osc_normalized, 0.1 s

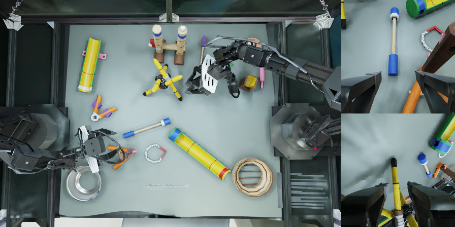R 150 -65 80, -36 55 -75, -83 18 53, 28. L -32 186 59, 22 -70 -68, -95 -32 3, 46. Camera 3 -2 854, 7 0 -100, 0 -100 0

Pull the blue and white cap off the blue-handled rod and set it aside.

[0.000, 0.000, 0.000, 0.000, 0.000, 0.000, 0.07, 0.003, -0.005, -0.016, 0.005, 0.003, -0.002, -0.50]
